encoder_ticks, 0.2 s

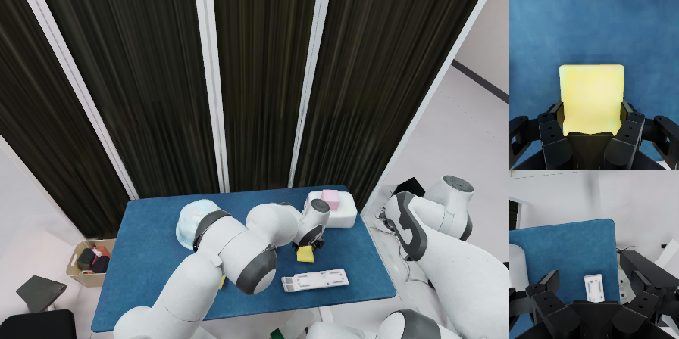R joints -13 -27 -24 -144 -12 118 16, 312 -506 291, 0 0 -100, -100 1 0, 85. L joints -47 40 -1 -103 1 141 -91, 437 -229 22, -1 2 -100, -3 -100 -2, 62. Camera -111 20 1106, 69 -2 -72, -1 -100 2
1900,1742,1772,410,1911,3395,2233,85,1516,2500,2041,879,2055,3656,1011,62

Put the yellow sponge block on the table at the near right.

1900,1742,1772,410,1911,3395,2233,85,1516,2519,2041,896,2055,3669,1013,63
